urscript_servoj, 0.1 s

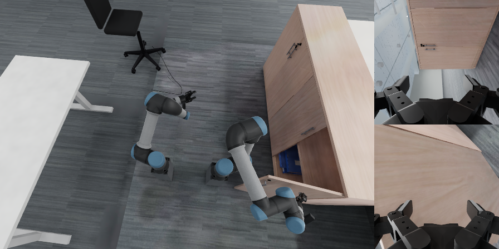R joints -335 -104 108 -77 -51 -26, -171 -649 720, 48 -47 -74, -53 52 -67, 85. L joints -197 -37 104 -247 -133 90, 632 15 547, 50 -87 0, 0 0 -100, 85. Camera -269 -6 1855, 41 4 -91, 11 -99 0
servoj([-5.8439, -1.8171, 1.8934, -1.3419, -0.8921, -0.4549]) # right
rq_move(1) # right
servoj([-3.4463, -0.6499, 1.8175, -4.3068, -2.3132, 1.5693]) # left
rq_move(1) # left

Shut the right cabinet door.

servoj([-5.8237, -1.8525, 1.9241, -1.3650, -0.8829, -0.4150]) # right
rq_move(0) # right
rq_move(0) # left
